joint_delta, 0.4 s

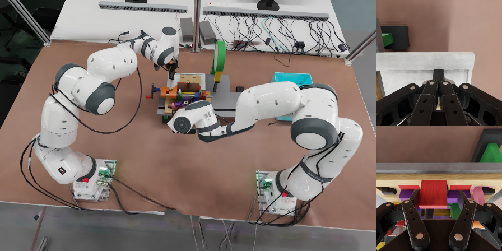R joints 40 21 29 -116 -68 130 -66, 353 19 174, 63 1 -78, -2 100 -1, 64. L joints -40 37 8 -85 -4 122 -124, 591 122 145, 2 3 -100, 100 4 2, 1. Camera -163 -22 1113, 41 2 -91, 7 -100 1

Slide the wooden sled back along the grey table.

R500512501512502506492500 L503493498487498496506499
